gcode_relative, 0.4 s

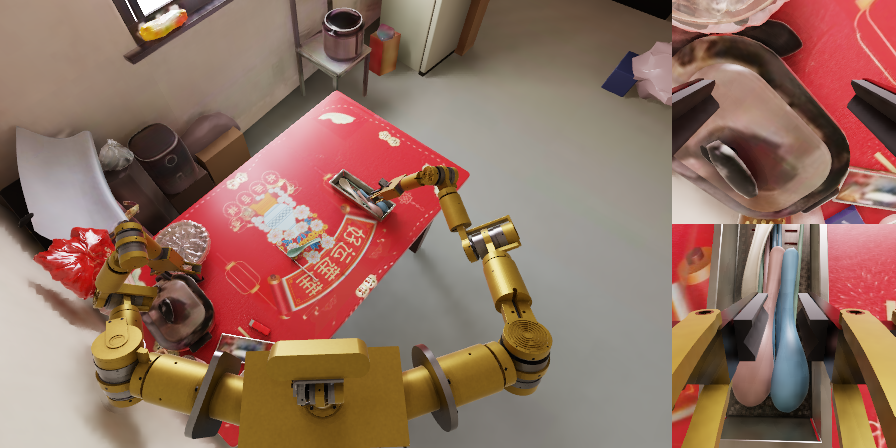R 717 -193 49, 35 40 -84, 75 -66 0, 24. L 354 491 124, 3 0 -100, 0 -100 0, 91. Camera -86 -33 1300, 48 0 -88, -3 -100 -1

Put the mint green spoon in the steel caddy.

T1 G91 G1 X-2.0 Y0.8 Z16.2 A0.0 B-0.1 C0.2 S24.8
